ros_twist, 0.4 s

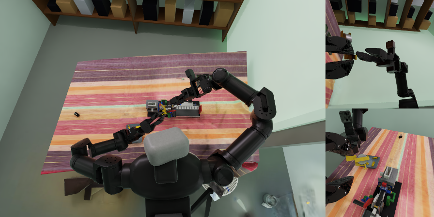R 390 -65 332, -14 67 -73, 21 -70 -68, 48. L 330 -3 310, 51 -83 25, -85 -52 2, 11. Camera 66 0 1286, 30 0 -96, -5 -100 -2

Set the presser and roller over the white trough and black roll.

right_twist: {linear: {x: -0.011, y: -0.042, z: -0.024}, angular: {x: 0.03, y: -0.13, z: -0.02}}
right_gripper: {position: 0.049}
left_twist: {linear: {x: 0.000, y: 0.000, z: 0.000}, angular: {x: 0.00, y: 0.00, z: 0.00}}
left_gripper: {position: 0.000}
